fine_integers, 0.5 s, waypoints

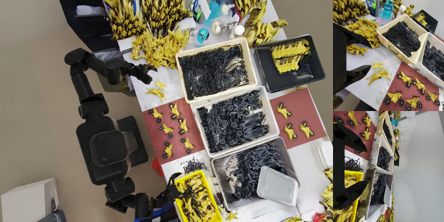R 370 -335 195, 93 26 -26, 27 -96 0, 94. L 383 349 164, 54 -13 -83, -73 -56 -39, 60. Camera 343 -13 1511, 3 8 -100, 94 -34 0
37033,-33516,19468,-23514,-3239,-18017,9440,38336,34927,16413,-25116,13786,-8357,5980

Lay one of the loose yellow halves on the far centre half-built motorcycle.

37033,-33516,19468,-23514,-3239,-18017,9440,37669,34162,14116,-23142,19955,-2323,5866
